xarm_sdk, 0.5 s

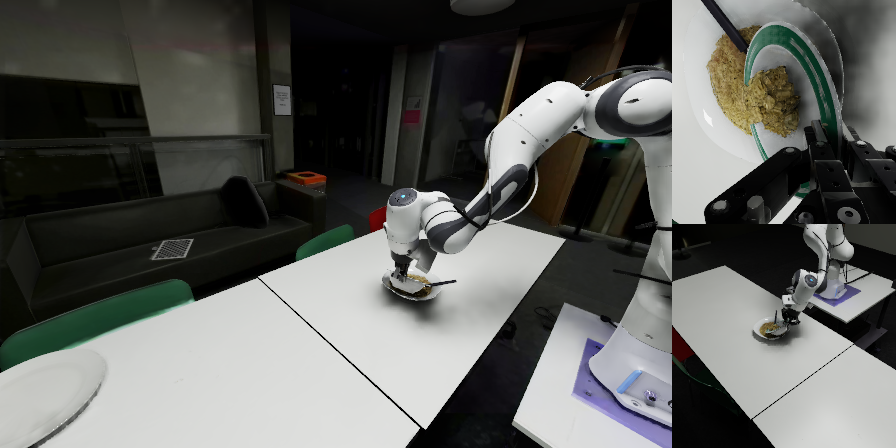R 550 130 112, 12 -38 -92, -20 90 -40, 12. Camera 154 828 609, 67 -64 -38, -68 -73 3
arm.set_servo_cartesian([550.4, 129.9, 112.0, -156.6, 1.8, -166.9])
arm.set_gripper_position(116)

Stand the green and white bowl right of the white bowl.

arm.set_servo_cartesian([546.2, 129.0, 132.2, -157.0, 0.7, -166.6])
arm.set_gripper_position(3)
